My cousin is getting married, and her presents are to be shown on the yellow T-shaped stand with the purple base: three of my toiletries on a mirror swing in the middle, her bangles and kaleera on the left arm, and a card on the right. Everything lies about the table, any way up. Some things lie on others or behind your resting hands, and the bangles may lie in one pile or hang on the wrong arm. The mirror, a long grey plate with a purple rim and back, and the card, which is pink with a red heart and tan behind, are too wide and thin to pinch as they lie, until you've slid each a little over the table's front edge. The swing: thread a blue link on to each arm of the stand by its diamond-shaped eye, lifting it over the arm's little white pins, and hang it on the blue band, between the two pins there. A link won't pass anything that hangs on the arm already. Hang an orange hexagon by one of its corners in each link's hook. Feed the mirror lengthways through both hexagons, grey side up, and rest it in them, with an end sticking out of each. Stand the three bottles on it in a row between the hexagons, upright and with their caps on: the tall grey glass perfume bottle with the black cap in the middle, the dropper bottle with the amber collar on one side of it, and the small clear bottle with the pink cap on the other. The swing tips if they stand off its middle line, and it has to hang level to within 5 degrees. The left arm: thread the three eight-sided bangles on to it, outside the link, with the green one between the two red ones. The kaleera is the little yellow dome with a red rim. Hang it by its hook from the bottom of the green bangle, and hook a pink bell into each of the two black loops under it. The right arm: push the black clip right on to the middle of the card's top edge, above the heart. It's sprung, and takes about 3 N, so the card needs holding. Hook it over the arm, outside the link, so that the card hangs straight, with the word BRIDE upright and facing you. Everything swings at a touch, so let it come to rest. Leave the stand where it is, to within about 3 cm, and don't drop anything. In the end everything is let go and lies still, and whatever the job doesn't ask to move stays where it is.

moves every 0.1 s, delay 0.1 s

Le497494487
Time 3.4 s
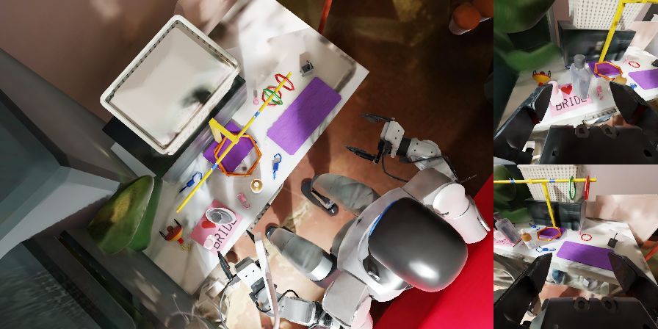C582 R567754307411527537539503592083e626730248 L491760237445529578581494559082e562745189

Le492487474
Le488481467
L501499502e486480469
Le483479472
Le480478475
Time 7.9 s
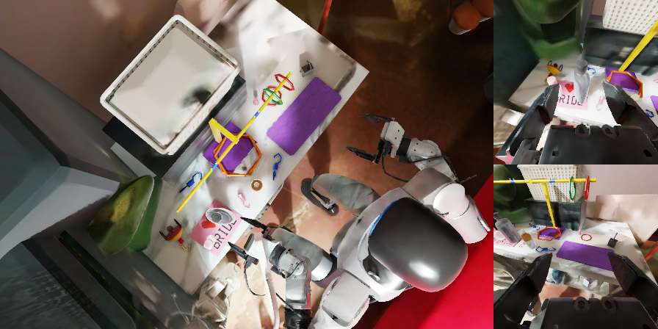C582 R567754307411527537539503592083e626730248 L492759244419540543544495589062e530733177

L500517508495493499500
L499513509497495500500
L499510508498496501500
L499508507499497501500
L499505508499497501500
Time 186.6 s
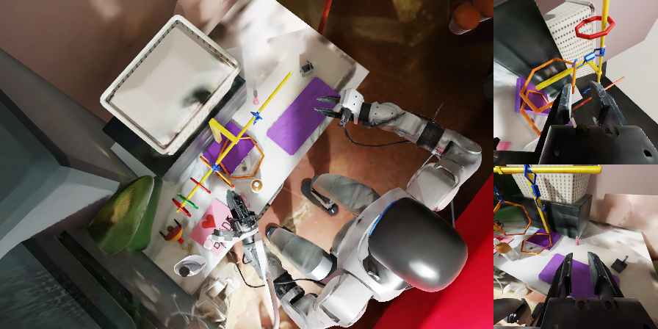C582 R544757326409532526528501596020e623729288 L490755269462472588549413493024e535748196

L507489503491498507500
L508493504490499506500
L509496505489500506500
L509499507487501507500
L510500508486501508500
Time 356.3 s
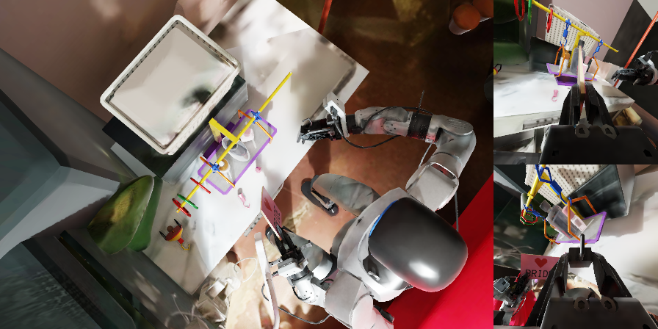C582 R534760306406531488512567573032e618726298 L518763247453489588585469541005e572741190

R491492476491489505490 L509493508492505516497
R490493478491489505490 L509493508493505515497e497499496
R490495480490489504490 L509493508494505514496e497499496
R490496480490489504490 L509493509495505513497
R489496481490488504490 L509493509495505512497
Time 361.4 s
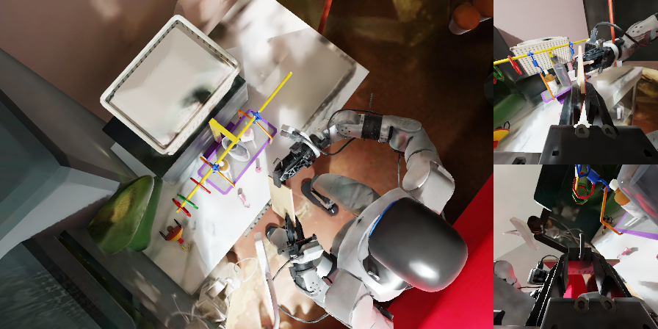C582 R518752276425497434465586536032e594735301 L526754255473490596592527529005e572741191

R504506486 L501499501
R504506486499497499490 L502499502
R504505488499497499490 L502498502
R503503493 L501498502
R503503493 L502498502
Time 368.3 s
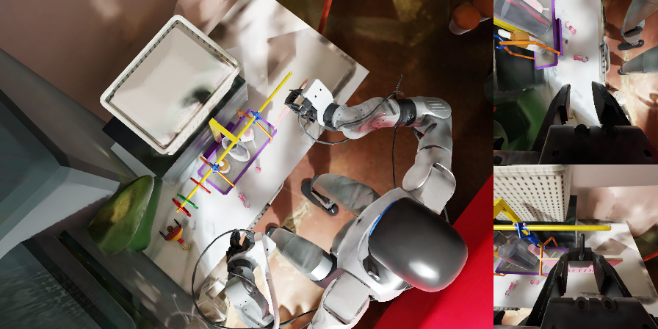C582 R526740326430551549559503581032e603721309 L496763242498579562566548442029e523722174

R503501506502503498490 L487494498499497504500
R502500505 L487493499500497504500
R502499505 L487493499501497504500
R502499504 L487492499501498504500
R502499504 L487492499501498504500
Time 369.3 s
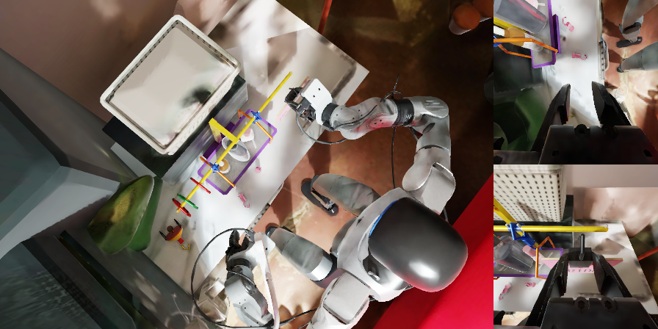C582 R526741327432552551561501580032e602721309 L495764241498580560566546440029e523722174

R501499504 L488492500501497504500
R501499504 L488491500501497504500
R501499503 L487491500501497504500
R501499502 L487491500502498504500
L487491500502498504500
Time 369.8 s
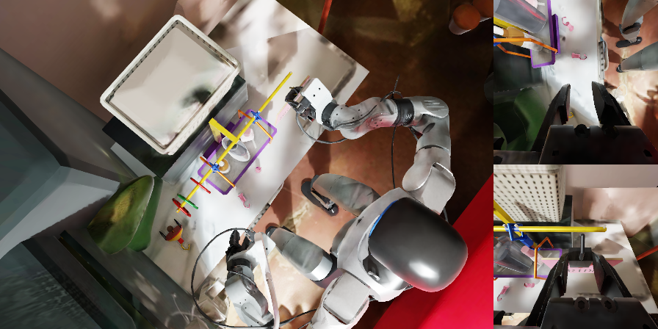C582 R526741327432552552561501579032e602721309 L495764241498580560566546440029e523722174

L487491500501497504500
L486492500501497504500
L486491500501497504500
L487492500501497504500
L488492499501497504500
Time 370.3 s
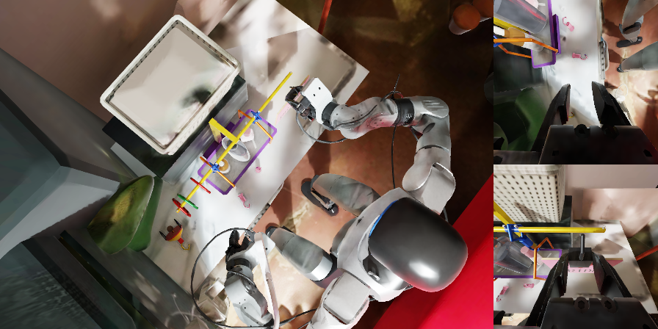C582 R526741327432551553561500579032e602721309 L495764242498580560565546440029e522722174

L487492499501497504500
L488491500501498504500
L487491500502497504500
L487491500502497504500
R495501503501500500490 L487491500501497504500
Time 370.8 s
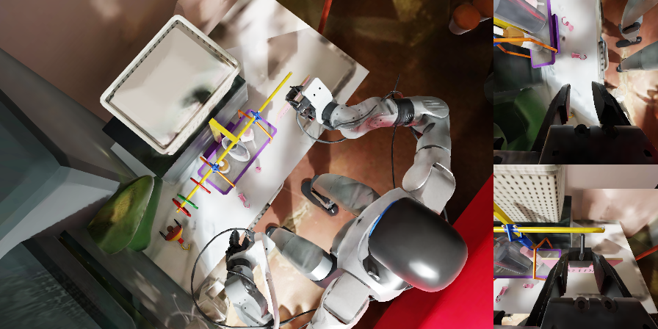C582 R526741328432551553562500579032e602721309 L495764241498580560566546440029e523722174

R491501507502501500490 L486491500501497505500
R488502509 L487492500501497505500
R488504508501500499490 L488492500502498504500
R488504508 L487492500502497504500
R489503507 L487492500501497504500
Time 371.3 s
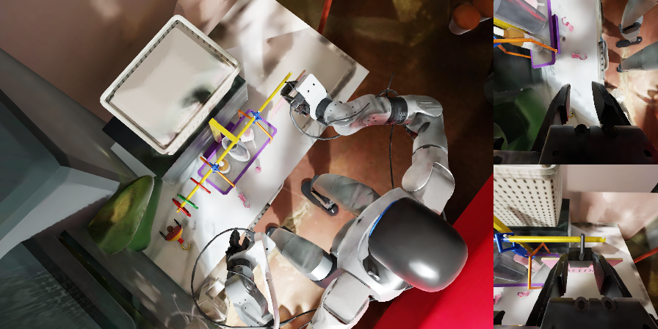C582 R523741331433550555563498578032e598721310 L495764241498580560565546440029e523722174

R492502505 L487492500501497504500
R494504502 L487492500501497504500
R494506500 L488491500502497504500
R495505500 L488491500502497504500
R496504500 L487491500502498504500
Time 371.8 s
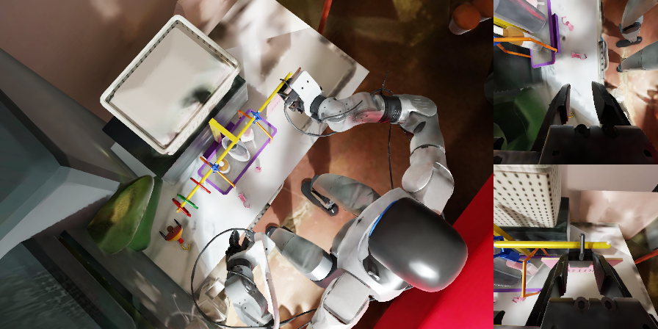C582 R521743333434551555563497578032e596722310 L495764241498580560566546440029e523722174

R496505499 L487491501502498504500
R497506499 L487491500501497504500
R498505498 L487492500501497504500
R498502498 L487492500501497504500
R497501498 L488491500501497504500
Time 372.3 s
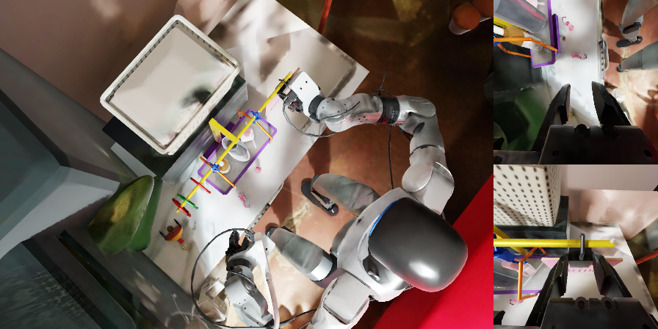C582 R520745334434550556563497578032e596723309 L495764241498580560565546440029e523722174

R498501498 L488492500501497504500
R498500498 L488492500501497504500
R498500498 L487492500501497504500
R498500498 L488492500502498504500
R498500498 L488492500502498504500
R498500498 L487492500501497504500
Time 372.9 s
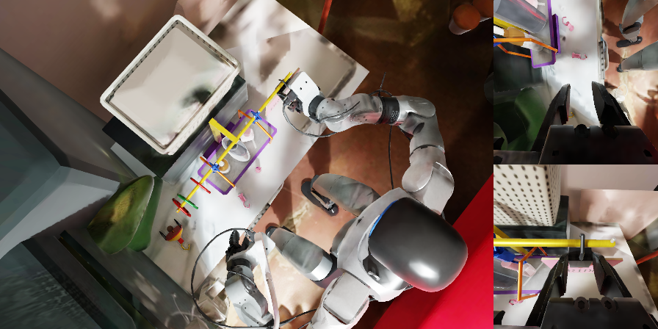C582 R520745334434551556563497578032e596723309 L495764241498580560565546440029e523722174

R498500498 L486491500501497504500
R498500498 L487492500501497504500
R498500498 L488492500501497504500
R498500498 L488492500501497504500
R498500498 L488492500501497504500
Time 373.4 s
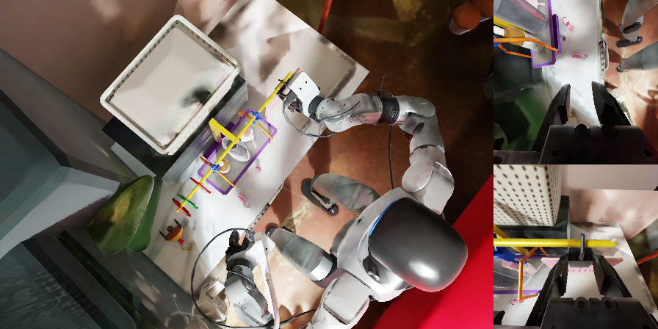C582 R520745333434551555563497578032e596723309 L495764241498580560566546440029e523722174

L488492500501497504500
L488492499501497504500
L488492499501498504500
L487492500502498504500
L487491500502498504500
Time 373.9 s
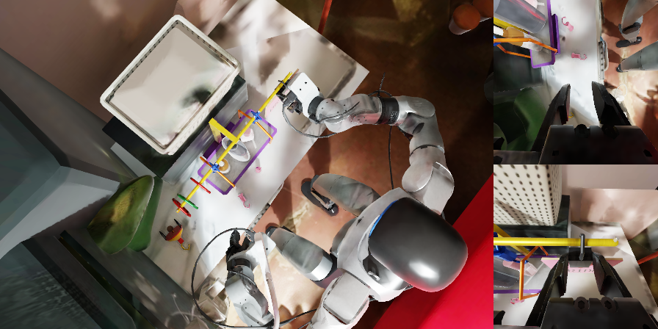C582 R520745333434551555562497578032e596723309 L496764241498580560566546440029e523722174

L486492500501497504500
L487491500501497504500
L487492500501497504500
L487492499501497504500
L487492500501497504500
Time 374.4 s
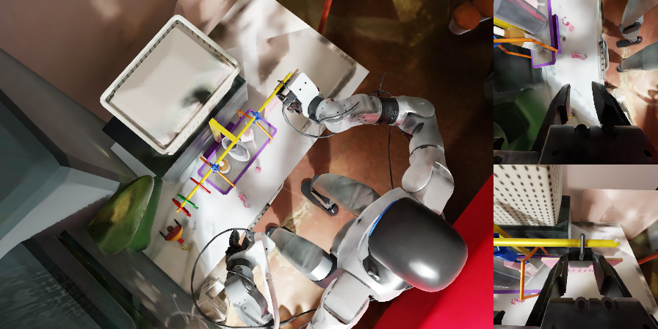C582 R520745333433551555562498578032e595723309 L495764241498580560565546440029e522722175

L488492500501497504500
R500501501 L483495500496499506500
R500502501500500499490 L479497500491502509500
R500503501500500498490 L476500499487503511500
R500504501 L476504496486502510500
R500504501 L476504496486503510500
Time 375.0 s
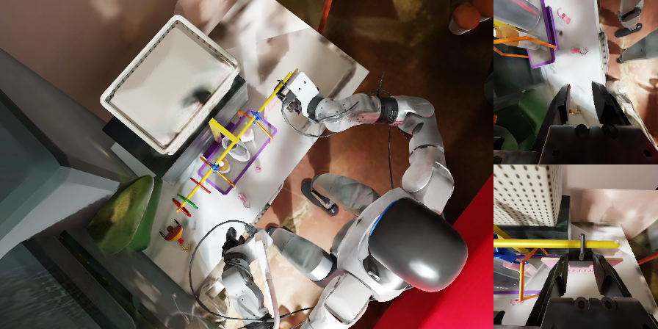C582 R519745333434551555562497578032e595723309 L492765243496586551558544431029e518721178

R501504501 L476504496487503510500
R501504500500500498530 L476503496487503511500
R502504500500500498530 L476502496488504511500
R502504500500500498524 L476501497488505510500
R501502500500500499506 L476500497489505510500
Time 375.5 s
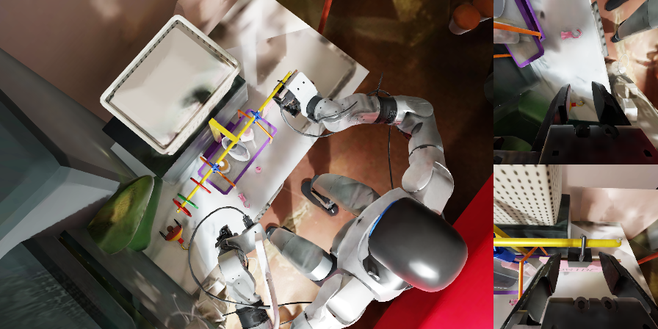C582 R519746333434551555562497578057e595723309 L487769242490594533545534417029e512721184

L476500497489505510500
L476499497490506510500
L476498498491507510500
L476498498491507510500
R506497496 L476498498492508510500
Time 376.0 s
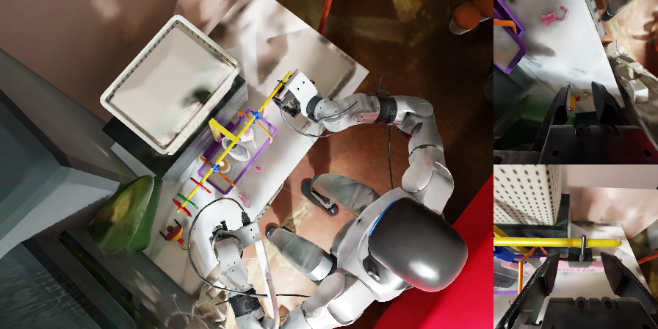C582 R519746333434552555562497578060e595723309 L482772241484597518529522407029e508722190

R511493491 L476497498492508510500
R515490486500498501500 L477497498493509509500
R517489485500497502500 L477496499493509509500
R520493484501493504500 L477496499494510509500e492491509
R521495483501490506500 L477495499495510508500e493490508
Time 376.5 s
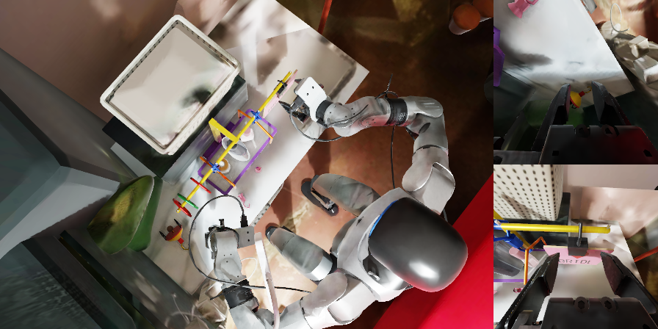C582 R525744329433552554561496579060e601721309 L477775240477597507509509401029e506721194

R522497482502486508500 L478495498495511508500
R521495482503484510500 L479496498495511507500
R521494482504483511500 L479495500495512507500
R520493481505483511500 L478494500496512507500
R521492481505483511500 L478494499496512507500
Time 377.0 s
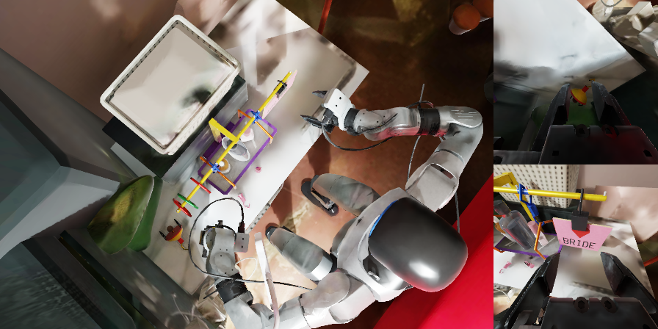C582 R538747322420546539544501590060e619717302 L472777238472596501486497401029e503719198

R520493482505483511500 L479494499496511507500
R512493488505487508500 L483493501499506506500
R504494496504494505500 L482493501499507506500
R501497498501498502500 L480492502498509506500
R502501498 L478493500496512507500
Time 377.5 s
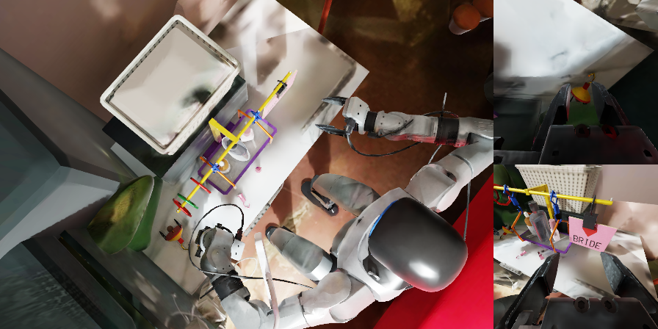C582 R544745317410534526528500596060e628713294 L469779237467594499468488406029e502718200

R503502499 L479494500496512507500
R503503499 L479494500496512507500
R503503499 L478493501496512507500
R503503498 L482492501499507506500
R503503498 L482492501499506506500
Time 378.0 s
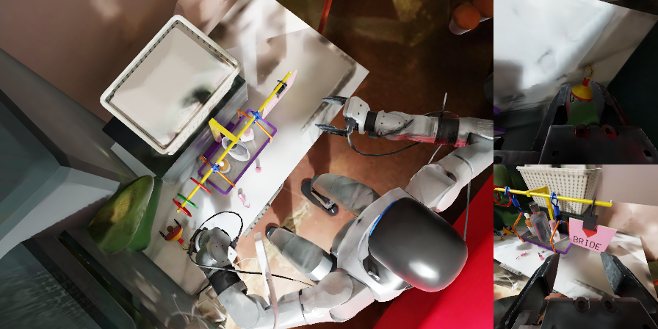C582 R544745317410534526528500596060e628713294 L465780236462592497449477417029e501717203

R503503498 L482491503500507506500
R503503498 L482491502499507506500
R503503498 L482491502499507506500
R501501499 L481491502499507506500
R501501499 L481491503499507506500
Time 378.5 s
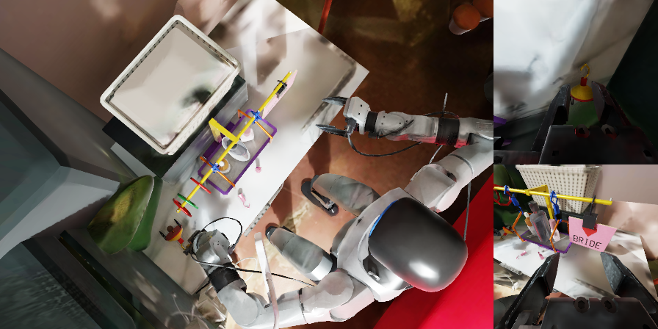C582 R544745317410534526528500596060e629713294 L462782235459591498438470427029e501717204

R501502499 L484490504501503505500
R501501499 L486490504502500505500
R501501499 L488489505504498504500
R501502499 L488488505504498504500
R501501499 L488488505504498504500
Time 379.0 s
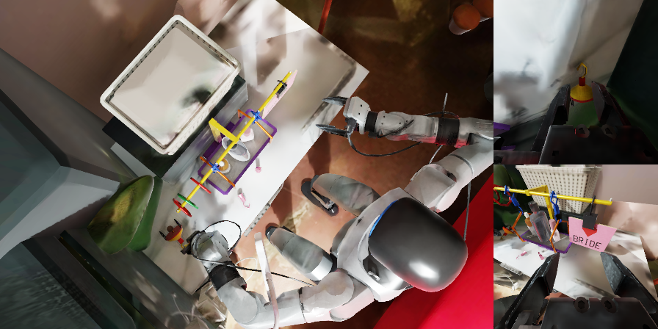C582 R544745317410534527528500596060e629713294 L461782234457590497434466433029e500716205

R501502499 L488489505504497503500
R501502498 L488488505504497503500
R501502499 L488488504504497504500
R501501499 L488488505504498504500
R501502499 L488488505504497504500
R501501499 L488488505504497504500
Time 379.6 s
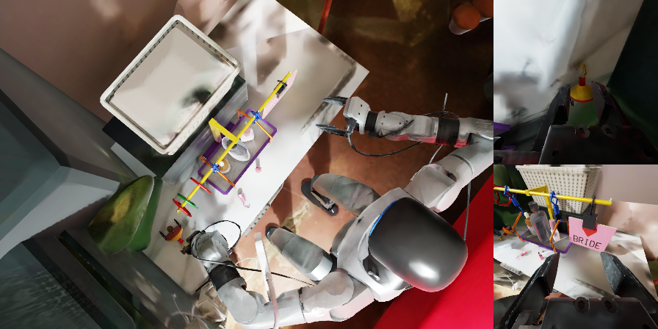C582 R544745317410534527528500596060e629713294 L461782234457590497434466433029e500716205

R501502498 L488488505504497504500
R501502498 L489489505504497503500
R501502499 L489489505505497503500
R501501499 L489489505505497503500
R501502499 L489489506505498503500
R501502498 L489488505504497503500
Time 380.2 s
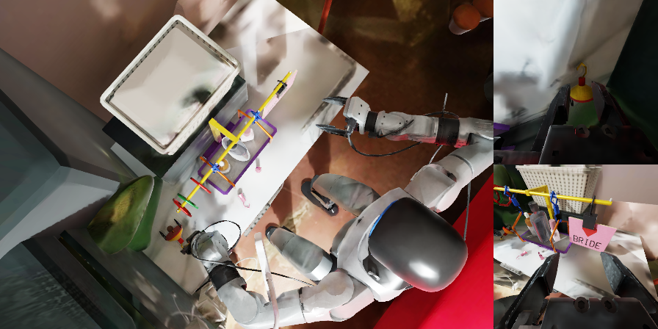C582 R544745317410534527528500596060e629713294 L461782234457590497434466433029e500716205

R501502498 L488488504504497504500
R501501499 L488488504504497504500
R501502499 L488488506504497504500
R501502499 L488488505504497503500
R501502498 L489488505504497503500
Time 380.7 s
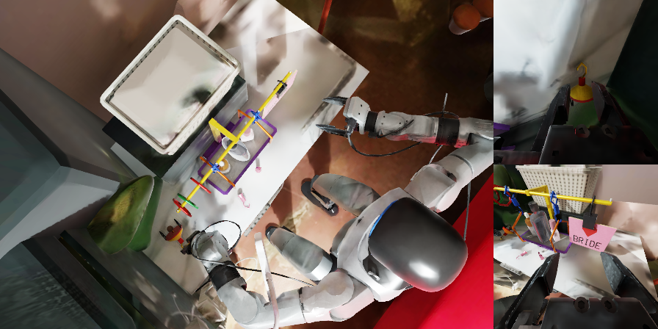C582 R544745317410534527528500596060e629713294 L461782234456590497434466433029e500716205

R501502498 L489489506505498503500
R501502498 L489488506505498503500
R501502499 L488488505504497504500
R501502498 L488488504504497504500
R501501499 L488488504504497504500
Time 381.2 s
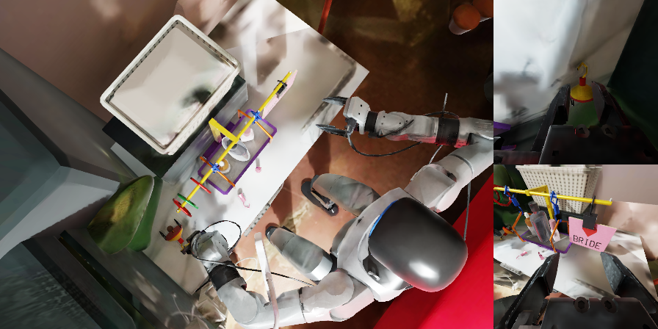C582 R544745317410534527528500596060e629713294 L461782234457590497434466433029e500716205

R501501499 L489489505504497503500
R501501499 L489489505504497503500
R501501499 L488489504504497503500
R501501499 L489488505504497503500
L489488506504498503500
L489488506504498504500
L488488506505497504500
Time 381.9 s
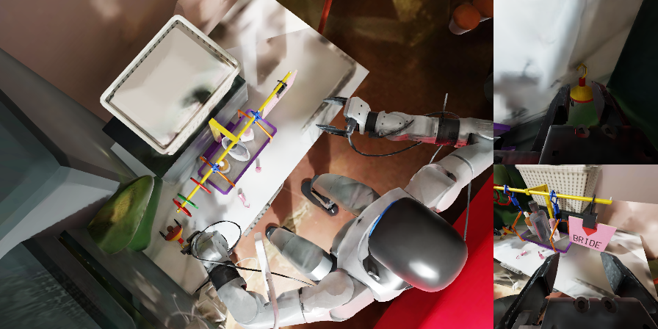C582 R544745317410535527528500596060e629713294 L461782234457590497434466433029e500716205

L488488506505497504500
L488488505504497503500
L488488505504497503500
L488489504504497503500
L489489505505497504500
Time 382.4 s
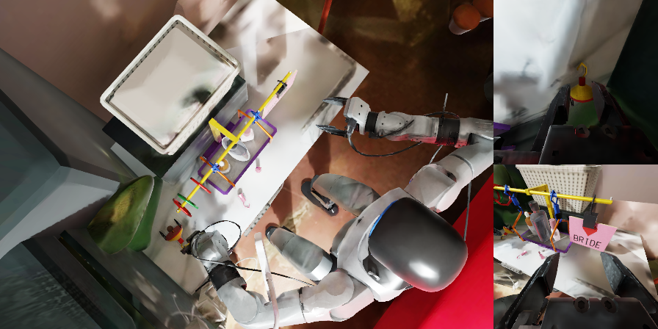C582 R544745316410535526528500596060e629713294 L461782234457590497434466433029e500716205

L489488506504497504500
L488488505504497504500
L488488505504497503500
L489488507505497503500
L488488507505497503500
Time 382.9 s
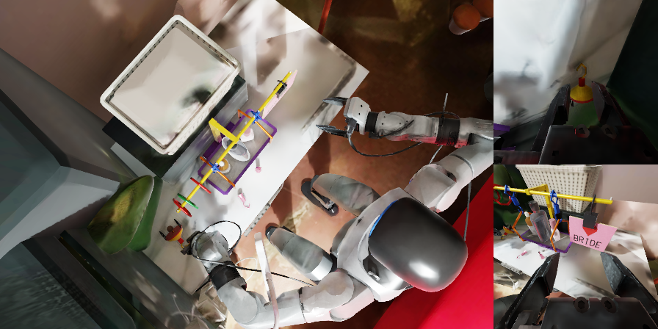C582 R544745316410535526528500596060e629713294 L461782234457590497434466433029e500716205

L489488507505498503500
L489488506505498503500
L488488506504498504500
L487488505504497504500
L487488505504497504500
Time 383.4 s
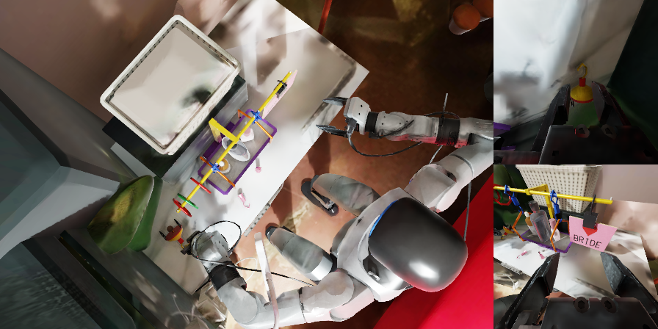C582 R544745316410535526528500596060e629713294 L461783234457590497434467433029e500716205

L488488505504497504500
L488488506504497504500
L488488506504497504500
L488488506505497504500
L489488506505497503500
L489488506505497503500
L489488505504497503500
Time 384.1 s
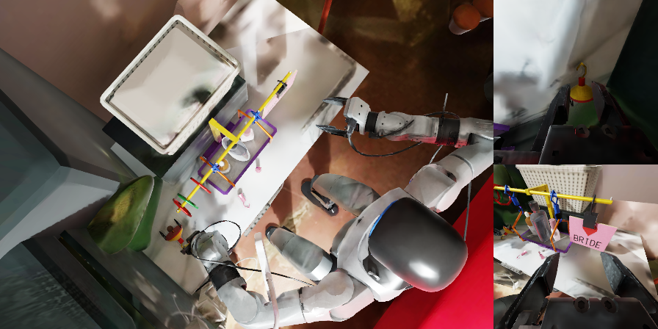C582 R544745316410535526528500596060e629713294 L461782234456590497434466433029e500716205

L489488506505497503500
L489488505505497503500
L488488506505497503500
L488488506505497503500
L488488506504497504500
